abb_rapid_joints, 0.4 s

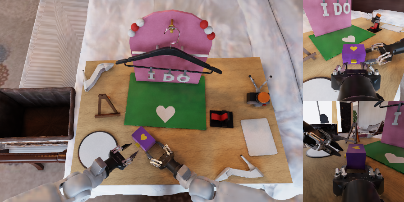R joints -18 46 -72 108 46 9 24, 374 85 85, 54 76 -35, 81 -58 0, 62. L joints 87 -13 -5 -129 -51 5 -13, 349 157 122, 64 -50 -58, -61 -79 1, 45. Camera 167 26 1077, 40 8 -91, 14 -99 -2
T_ROB_R: MoveAbsJ [-18.1,45.7,-72.1,107.9,45.5,8.8,24.0], vmax, fine, tool0;
T_ROB_R: g_MoveTo 62.3;
T_ROB_L: MoveAbsJ [87.2,-12.8,-5.0,-129.0,-50.5,5.1,-13.4], vmax, fine, tool0;
T_ROB_L: g_MoveTo 45.1;

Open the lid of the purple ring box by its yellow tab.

T_ROB_R: g_MoveTo 49.6;
T_ROB_L: MoveAbsJ [84.4,-16.7,-3.8,-127.5,-48.9,8.1,-12.1], vmax, fine, tool0;
T_ROB_L: g_MoveTo 44.0;
